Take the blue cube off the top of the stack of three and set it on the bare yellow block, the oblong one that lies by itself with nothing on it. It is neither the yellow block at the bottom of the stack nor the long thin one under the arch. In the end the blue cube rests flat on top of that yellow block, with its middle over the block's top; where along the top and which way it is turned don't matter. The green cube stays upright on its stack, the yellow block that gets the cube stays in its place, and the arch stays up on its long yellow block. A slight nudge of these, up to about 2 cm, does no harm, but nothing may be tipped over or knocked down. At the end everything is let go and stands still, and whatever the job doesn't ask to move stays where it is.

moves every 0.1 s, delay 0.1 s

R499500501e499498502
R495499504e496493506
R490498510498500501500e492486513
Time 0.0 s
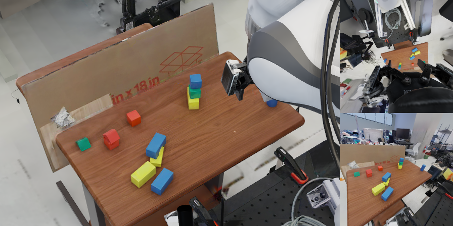C549 R541669411504597522406511467088e615606303

R482497518497500502500e486477523
R475495526496500502500e479468535
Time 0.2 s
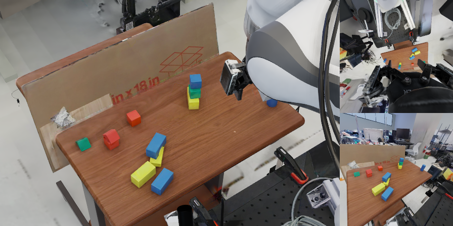C549 R541669411503597522406511467088e615605304

R468496535494500503500e471460547
R463499545493501503500e464456559
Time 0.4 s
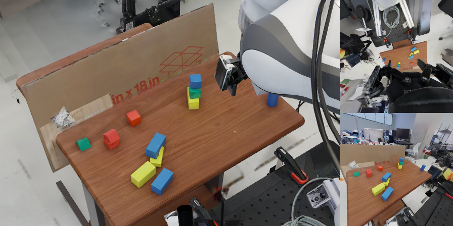C549 R538669414502598521406509467088e613602308

R460504554492502503500e457454570
R458510563491503503500e452456580
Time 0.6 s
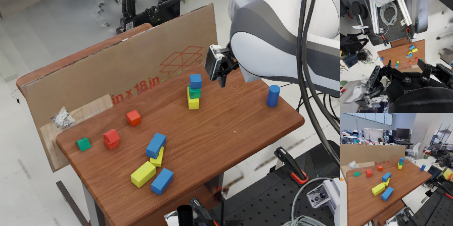C549 R533669420500598519406506466088e609596314

R457518571491504503500e447461589
R458527578491505502500e444469596
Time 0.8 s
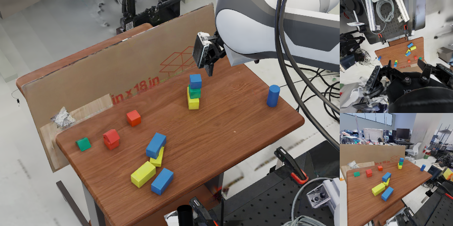C549 R528670427498599515405503468088e604591324

R460537584492505502500e442479602
R463547588492506501500e441490605
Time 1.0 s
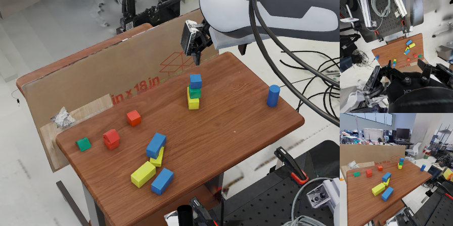C549 R522674438496599512405499470088e597586336

R468557590493506500500e441501607
R473567590494507499500e443513606
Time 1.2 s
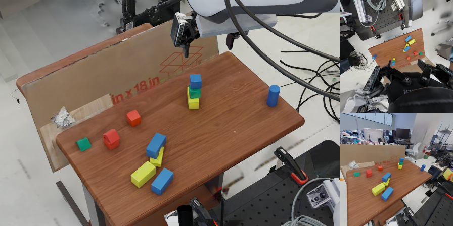C549 R518682449494600508404497473088e590584350

R479574588495507499500e446524602
R484580583496507498500e449533596
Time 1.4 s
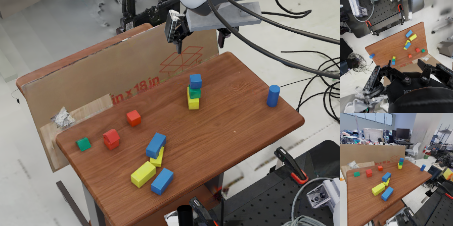C549 R515692461494600505403495477088e582585365

R489583577497506497500e454541589
R495583570498506497500e460546581
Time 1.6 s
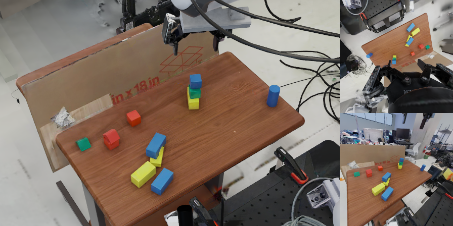C549 R514704472495600502402495481088e576589378

R500581563499505497500e465549571
R503576555499505497500e471549561
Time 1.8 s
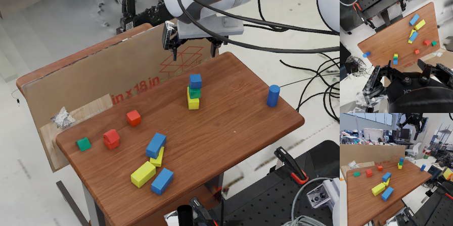C549 R514717480496600501401496484088e570595390

R505567547500504497500e476546551
R505556539500503497500e481541541
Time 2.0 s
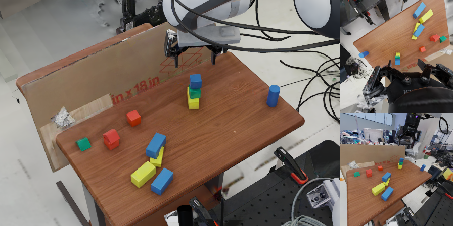C549 R515730487497600499401497487088e567602398

R504542532501502497500e486533531
R503526524e491523520
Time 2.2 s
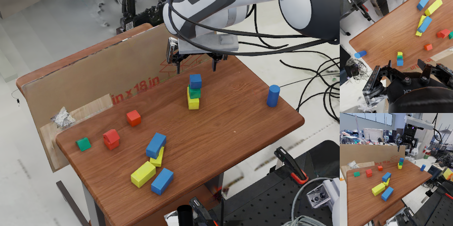C549 R517739491498600499401498488088e564608404

R501511518e495513511
R500501513
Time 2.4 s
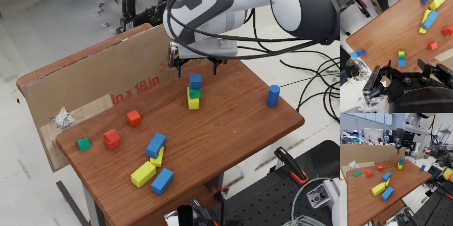C549 R517744493499600498401499489088e563611408

R500496510
R501495508
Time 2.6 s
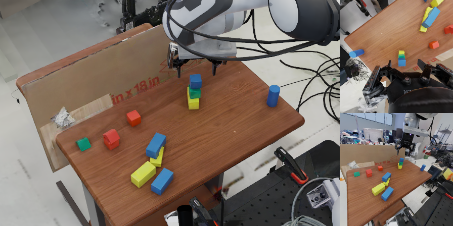C549 R517745494499600499401499489088e562612408

R501496507
R502497505
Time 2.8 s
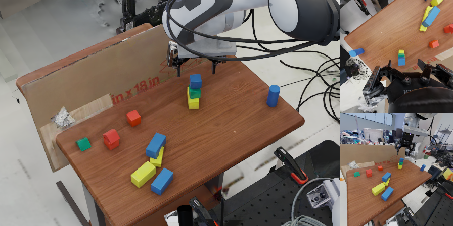C549 R517744495499600499401499488088e562612408

R501499503
hold
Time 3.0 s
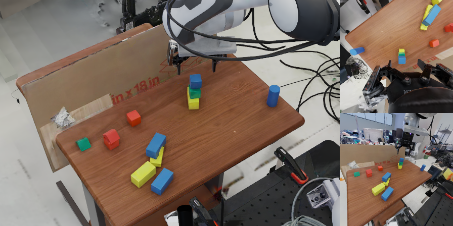C549 R517744496500600500401500488088e562612409

hold
hold
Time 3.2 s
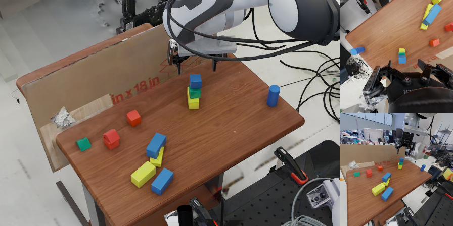C549 R517744497500600500401500489088e562612409

hold
hold
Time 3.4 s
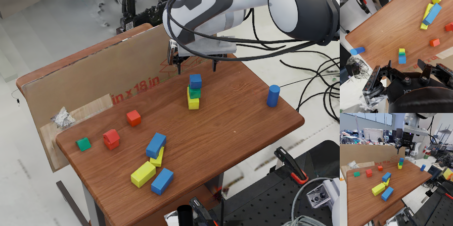C549 R517744497500600500401500489088e562612409

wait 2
R500505506
R499510512500499500500
R499518512500498500500
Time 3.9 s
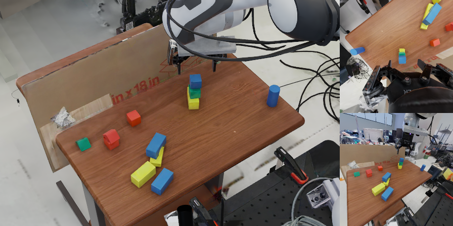C549 R517744497500600500401500489088e562613409

R499523510
R500524507
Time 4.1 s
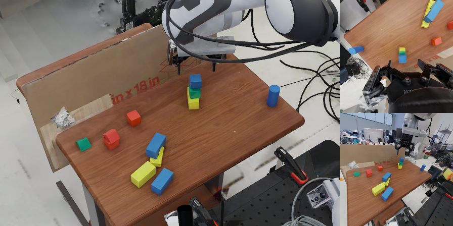C549 R517746498500600500401500489088e562615410

R499521506
R499515506501497501500
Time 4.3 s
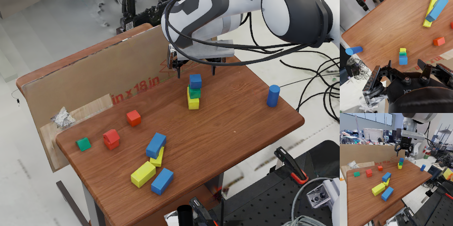C549 R517750498501600499401501489088e561617412

R499512506501497502500
R499510506501497502500
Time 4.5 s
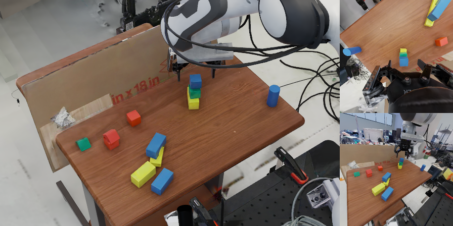C549 R517752499502600498401501489088e560619413

R499510506502497502500
R499510505502497502500
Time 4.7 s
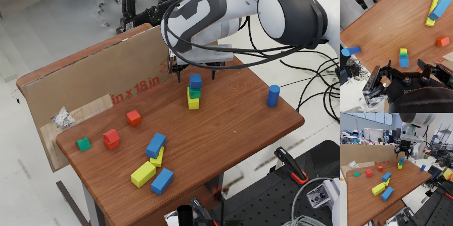C549 R517754499502600498401502489088e560620414

R499511505502497502500
R499508504501497502500
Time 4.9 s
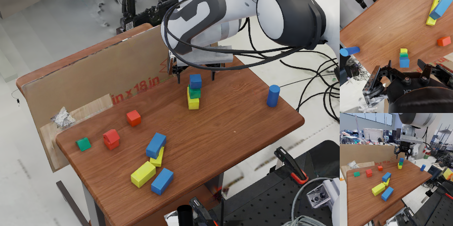C549 R517755499502600498401502489088e560620414

R499505505501497502500
R499502505502497502500
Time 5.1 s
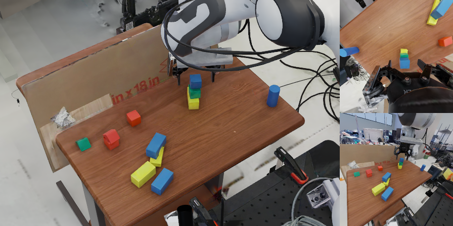C549 R517756499502600498401502489088e560621414

R499501505502497502500
R499500504502497502500
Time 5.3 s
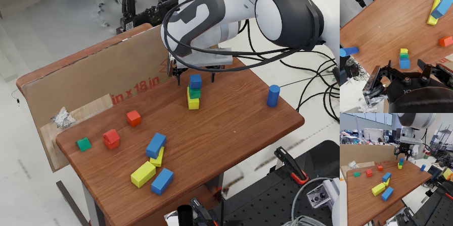C549 R517757499502600498401502489088e559621415

R499500504501498502500
R500501502
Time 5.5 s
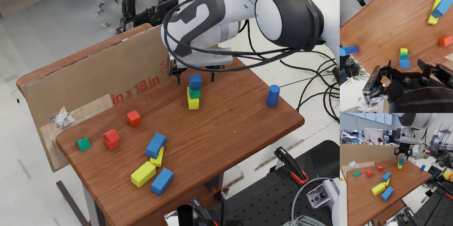C549 R517756500502600499401501488088e559621415

hold
hold
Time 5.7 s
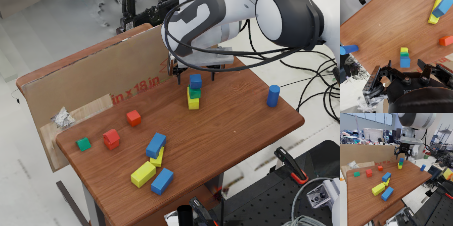C549 R518756500501600500401501487088e560622415

R498501498
R497500498
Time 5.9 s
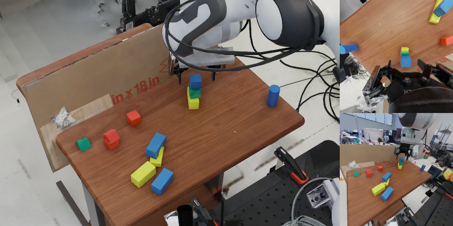C549 R518757501501600500401501487088e560622415

R497499498
R498499498
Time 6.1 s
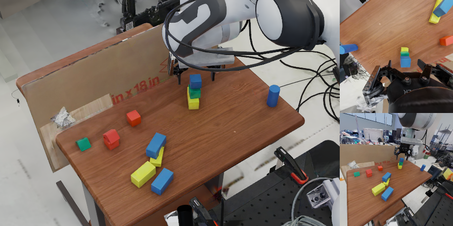C549 R517757500501600500401501486088e560622415

hold
hold
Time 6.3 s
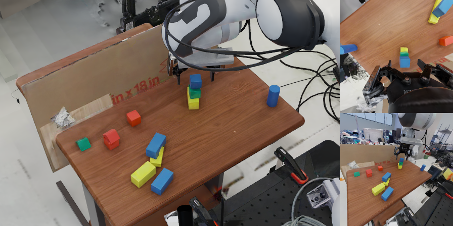C549 R517757500500600500401500487088e560622415

hold
hold
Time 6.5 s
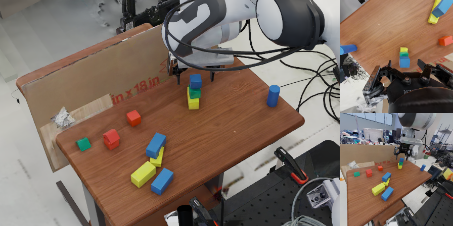C549 R517757500500600500401500487088e560622415

R501499499500499500460
R501499499500499500460
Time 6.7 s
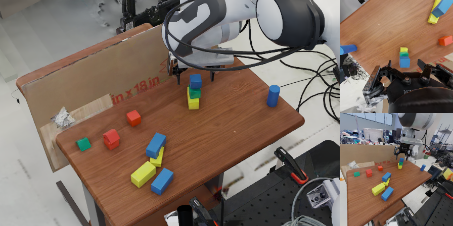C549 R517757500500600500401500487088e560622415

R501499499500500500460
R500499499500500500460
